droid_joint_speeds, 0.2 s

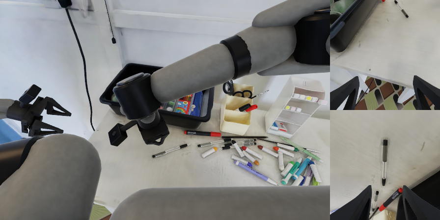R joints -83 4 -87 -112 11 79 -59, 343 85 106, 9 -18 -98, 92 38 1, 38. L joints 9 92 1 -86 60 -32 -94, 406 391 106, 4 -86 -50, -100 -5 -1, 69. Torso joints 680. Base. Camera 63 61 512, 69 0 -72, -1 -100 -1

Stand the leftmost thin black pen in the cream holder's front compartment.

[0.49, -0.20, -0.23, 0.29, -0.07, 0.11, 0.24, 0.57, 0.00, 0.00, 0.00, 0.00, 0.00, 0.00, 0.00, 0.23, 0.000, 0.000, 0.000, 0.00]
